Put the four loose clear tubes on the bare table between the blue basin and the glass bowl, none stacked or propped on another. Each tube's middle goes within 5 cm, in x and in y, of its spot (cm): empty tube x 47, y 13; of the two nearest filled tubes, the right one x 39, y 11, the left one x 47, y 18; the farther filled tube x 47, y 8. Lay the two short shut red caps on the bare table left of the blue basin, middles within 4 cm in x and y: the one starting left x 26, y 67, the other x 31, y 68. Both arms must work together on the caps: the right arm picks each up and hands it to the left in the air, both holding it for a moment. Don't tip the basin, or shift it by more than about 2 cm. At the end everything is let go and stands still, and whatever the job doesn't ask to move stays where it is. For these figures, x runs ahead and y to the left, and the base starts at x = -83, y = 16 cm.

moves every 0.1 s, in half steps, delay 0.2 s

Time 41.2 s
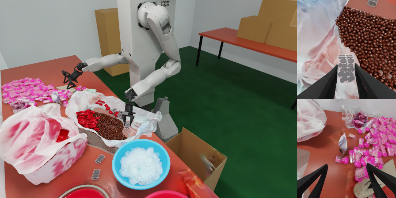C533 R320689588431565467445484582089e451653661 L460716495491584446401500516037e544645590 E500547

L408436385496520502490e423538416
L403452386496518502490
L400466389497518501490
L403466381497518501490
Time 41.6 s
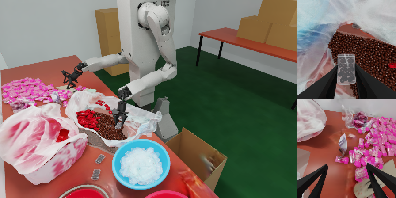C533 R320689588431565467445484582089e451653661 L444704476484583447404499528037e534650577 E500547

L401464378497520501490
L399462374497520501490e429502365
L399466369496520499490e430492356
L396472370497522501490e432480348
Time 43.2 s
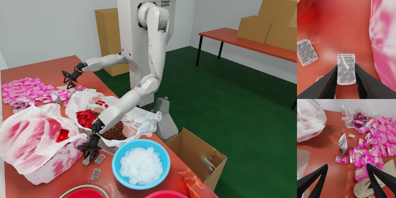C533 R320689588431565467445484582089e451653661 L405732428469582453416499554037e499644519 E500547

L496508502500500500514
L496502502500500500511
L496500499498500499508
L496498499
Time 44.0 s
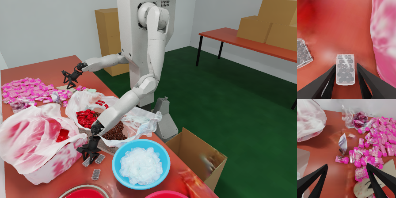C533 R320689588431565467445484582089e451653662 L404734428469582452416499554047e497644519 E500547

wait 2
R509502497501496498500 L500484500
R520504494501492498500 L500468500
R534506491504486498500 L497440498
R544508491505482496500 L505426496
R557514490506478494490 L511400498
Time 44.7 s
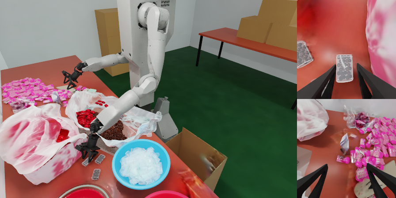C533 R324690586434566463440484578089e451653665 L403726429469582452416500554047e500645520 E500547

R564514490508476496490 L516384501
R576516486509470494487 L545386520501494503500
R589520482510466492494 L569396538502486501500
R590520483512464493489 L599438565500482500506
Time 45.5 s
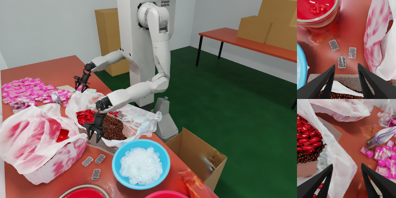C533 R355696577461575447412485545063e449648685 L422696441474582448410499543054e520651538 E500547

R591516478509460494500 L646524598503474499500e590498636
R588514479510462495500 L646526605503474502505e587490645
R586510475508462496500 L652528607503474499500e584480653
R585510472508462496500 L661526605503472499500e581470654
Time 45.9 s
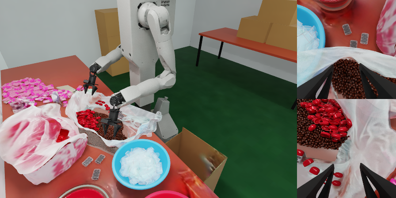C533 R377702572482581445402490517059e444644693 L444699454482582446405499530060e534651557 E500547

R584516474508462496500 L662526606503472499500e578460654
R581522474509462494500 L662526606501472498500e576450650
R579528475509462494500 L662526606501472498500e574442646
R563540477508466496500e470504473 L660536607503472499500e570434637
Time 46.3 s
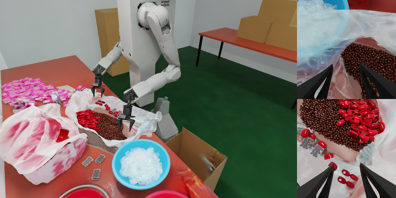C533 R397705566502585447401495489059e436642694 L467703469490582444401499516062e546647578 E500547

R551548481505468496500e476508467 L659544604503472499500e566430625
R531554485504480498500 L639564591501478498500e560438594
R523554487501490498500 L615580576501484498500e552448563
R509546489 L570582546502492497500
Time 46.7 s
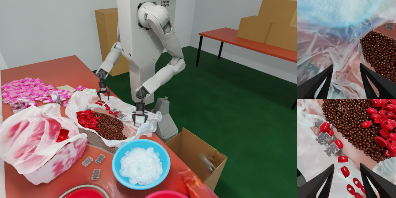C533 R410716563516587453406500467059e432643690 L494711486499582442400497499062e556638597 E500547

R502542497 L530574517
R498530499 L499548494
R499520497 L492530490e511508469
R501508496 L496514495e517502475
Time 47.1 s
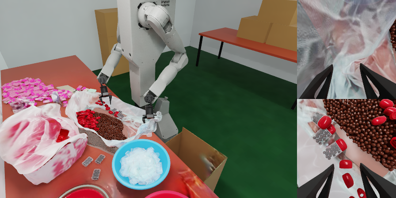C533 R411723563517587453406500466059e432644688 L502724491502583444400500495062e561634601 E500547

R501502496 L503502492
L506498492
L503498495
L502498497
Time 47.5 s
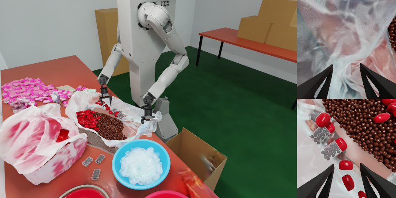C533 R411725563517587453406500466059e432645687 L500726491501582443400499497062e561635598 E500547

L502498497
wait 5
L503510502
L508520506500496500500
L506532506
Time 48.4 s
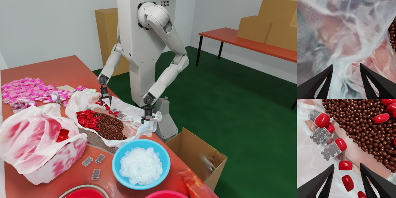C533 R411725562517587453406500466059e432645687 L500726490501582443400499496062e561636598 E500547

L502536504e503506481
L494530501e507506478
L495520497
L497508498500502500492
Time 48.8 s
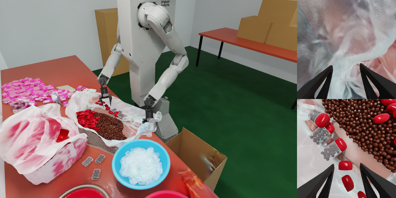C533 R411725562517587453406500466059e432645687 L502732491503582443400499494062e561636597 E500547

L493502500502502501492
L496500499502502501485
L496500499500500500485
L494500501500500500485
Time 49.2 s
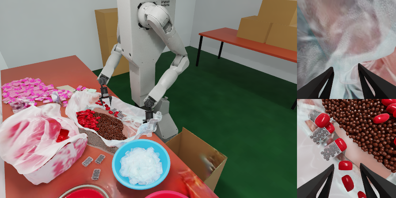C533 R411725562517587453406500466059e432645687 L502733491503582443400500494048e562636595 E500547

L494500501500500500485
L497500501500500500485
L499500502500500500485
L499500502500500500492
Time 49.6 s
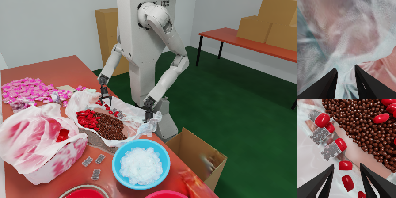C533 R411725562517587453406500466059e432645687 L502733490503582443400500494036e562637595 E500547

L499500502500500500492
L499500502500500500492
hold
hold
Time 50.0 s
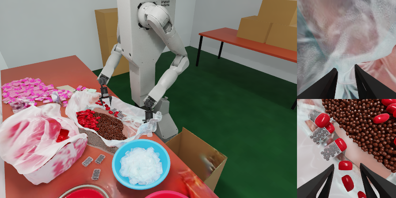C533 R411725562517587453406500466059e432645687 L502733491503582443400500494036e562636595 E500547

hold
R502510504 L500484500
R504520508500502500500 L500468500
R504532508 L499440497
R507536504 L499424497
R505532503 L479410481502504501490
R506522502 L460402462499508502490
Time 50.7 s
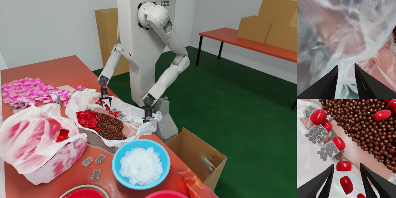C533 R410729563515587452406498467059e433645686 L500724490503582443400500495036e563636596 E500547

R503510502501500498492 L427414433498512503490
R502504501500500500492 L404428410498514503490e440550442
R502502501500500500485 L390448394496516502490e414562427
R502502501500500500485 L385460395496516502490
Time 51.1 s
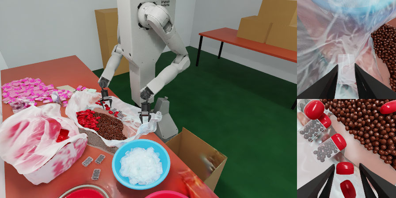C533 R410732563516587453406499467051e434646685 L490709481498583445400500503036e560639591 E500547

R502500501501500498485 L382474399499516502490
R502500501501500498485 L382472391499518502490e410546397
R502500501500500500492 L380468385497518501490e402540395
R502500501500500500492 L372468385498518503490e397532387
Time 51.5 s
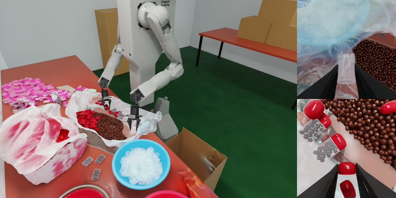C533 R410732563516587453406499467039e434646685 L468703462492583445401500514036e543649574 E500547

R502500501500500500492 L368468380499518502490e399524376
L368466373497520501490e401514363
L361462370497520501490e401504356
L356462369497520501490e401492349
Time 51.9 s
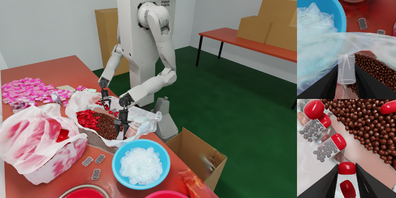C533 R410732563516587453406499467039e434646685 L452701448487583446403499522036e531652559 E500547

L355466364497522501490e401480341
L354470358497522501490e401466334
L360500360497520501490e401456337
L365530363497518501490e397444341
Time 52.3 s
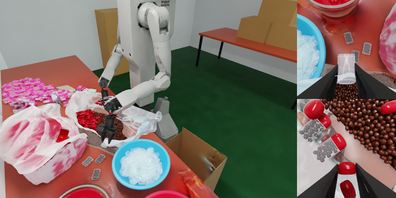C533 R410732563516587453406499467039e434646685 L431698432481583447406499533036e517651539 E500547

L391568382497512501490e402446366
L417598400498506499490e402446390
L450612426e416456421
L473614451e428464445
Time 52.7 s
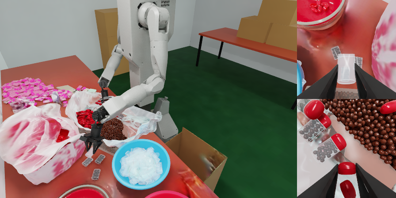C533 R410732563516587453406499467039e434646685 L412709417475582449408497540036e503645521 E500547

L493602474e444474468
L504582491
L504558498
L496544502
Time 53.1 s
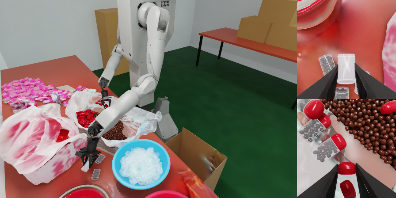C533 R410732563516587453406499467039e434646685 L412728412477583449408499540036e493640513 E500547

L490526501
L488516500
L496508499500500500514
L497504501500500500511
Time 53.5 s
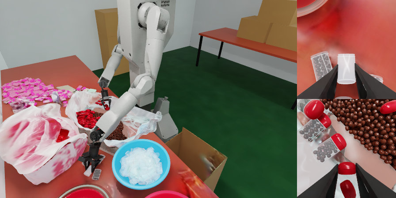C533 R410732563516587453406499467039e434646685 L411733412477582448408499540036e489639512 E500547

L498502503500500500508
hold
L498502503
hold
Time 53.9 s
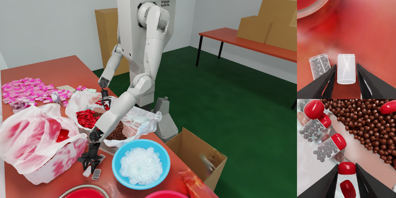C533 R410732563516587453406499467039e434646685 L411733411477582448408499539047e488638512 E500547

hold
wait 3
R500490500 L500482500
R500482500 L500466500
R499468502 L500440500
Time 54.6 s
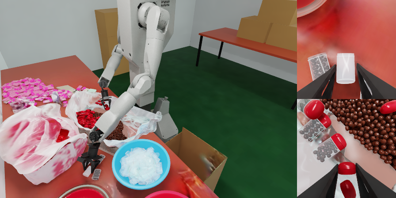C533 R410732563516587453406499467039e434645685 L410733412477582448408500540047e489639512 E500547

R497458501 L507424497
R496446499 L511396495
R495440497 L511380495
R502428489487494491490 L516368513508504520500
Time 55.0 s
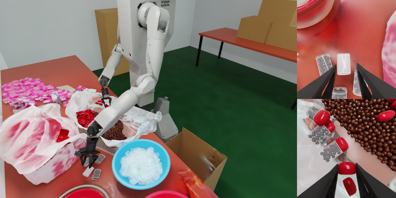C533 R412725563516587453406499467039e433645687 L410718413477583449408500540047e496642515 E500547

R508420484475490484490 L525368531521506538500
R513424480470488483490 L561392560527506546500
R522430474470488483490 L585422582526506544500
R535436461470486480490 L599464615530508546500e661520572
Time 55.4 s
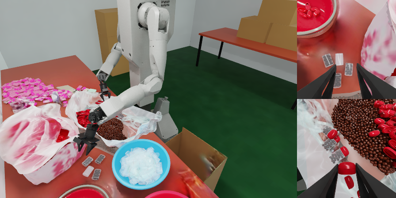C533 R413709559528576441408503461039e432643690 L414689418456580459413472541047e511646522 E500547

R541438453468486479490 L603480639534510554500e683510582
R542446444468486479490 L617488651538512558500e702496589
R542452439469488482490 L639486656539510564500e717480599
R542460439470488480490 L657484665542510571500e733462607
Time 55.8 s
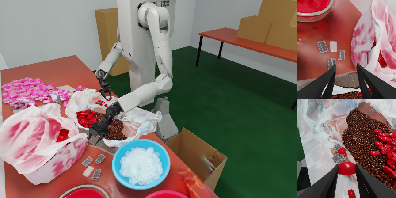C533 R422698552543559432413507451039e433644689 L422688433439574473422450539047e527649530 E500547

R542458436470488480490 L662482687547512578500e741446617
R543460435469488482490 L676482706552512584500e749426623
R544460433467488481490 L690480718557512592500e753408625
R546460434468486479490 L705476727561512597500e752390622
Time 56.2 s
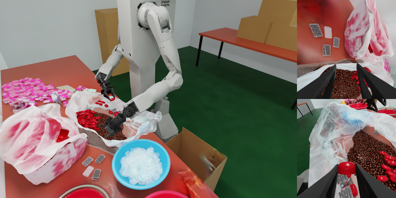C533 R431691541556537426419507442039e436647681 L434688448423562484437430533047e546647539 E500547

R544462433470486480490 L718472736564512604500e747376619
R542460432469488482490 L732468745566512608500e736366614
R541458434467488481490 L743466753569512610500e721362609
R541460438470488480490 L741460763571510614500e698364603
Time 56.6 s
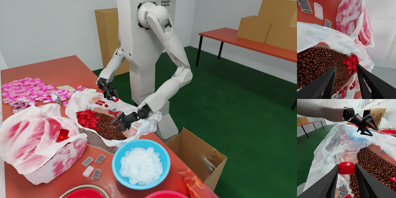C533 R441684529567512427426504433039e440651669 L447689466409541497459412523047e564641548 E500547

R541464438472490481490 L736456774575510616500e675368598
R534466444475490484490 L678448760572510609500e632398587
R530470450478492486490 L620440736568508600500e589428573
R522474459484494492490 L560438678553504576500e554454549
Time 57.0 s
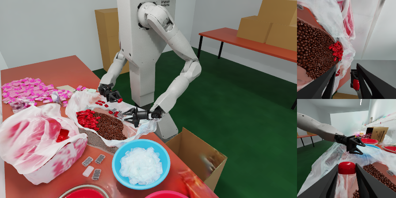C533 R450678519573489433432500426039e443653655 L462685489401506508494400505047e579632556 E500547

R516480468489496495490 L507446617536500550500e525478528
R509484475494498498490 L476468551516500520500
R505490482 L464478496
R501494491 L478480483
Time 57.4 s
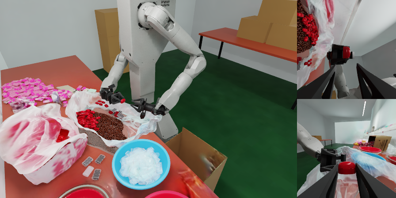C533 R456673512575480437435497424039e446653647 L466678514404473507525405480047e586627563 E500547

R498498496 L490492493e504498483
R495498497 L499498497e507494486
R494498498
R496498499
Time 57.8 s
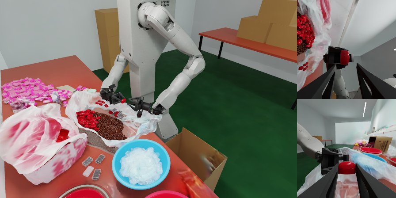C533 R456673512575480437435497424039e446653645 L463675512405471507527406481047e585628562 E500547

R497498498
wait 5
L489500495
L477500492
L464496493
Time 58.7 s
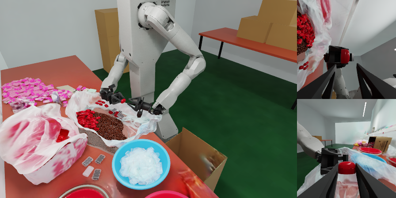C533 R456673512575480437435497424039e445653645 L463676512404472507526405481047e585628560 E500547

L452488497e488510475
L461488501e494504472
L473490504
L488492492497500501492
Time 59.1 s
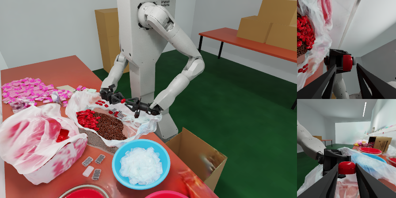C533 R456673512575480437435497424039e445653645 L456675513404472507526406480047e583629559 E500547

L493498496498498499492
L497500498500498500485
L498498499500500500485
L498498499500500500485
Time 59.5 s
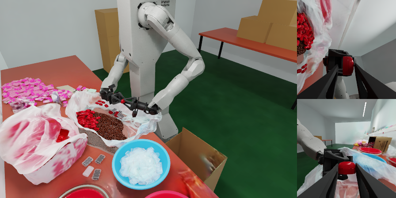C533 R456673511575480437435496424039e445653645 L455674512404472507526405481029e583629557 E500547

L498502499498500499486
L498502499500500500486
L500500500500500500492
L500498500500500500492
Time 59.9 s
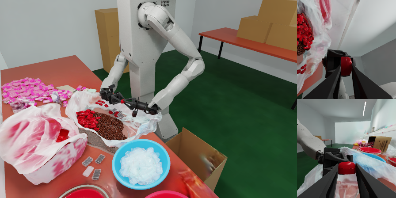C533 R455673511575480437435496424039e445653645 L455674512404472507527406481023e583629557 E500547

L500498500500500500492
hold
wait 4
R500500500500500500519
R500500500500500500519
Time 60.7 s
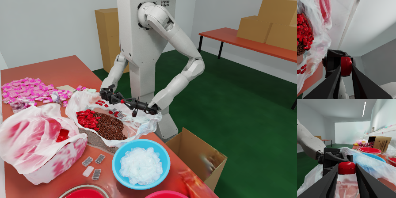C533 R455673511575480437435497424039e445653645 L455674512404472507527405481023e583629557 E500547

R500500500500500500515
hold
hold
hold
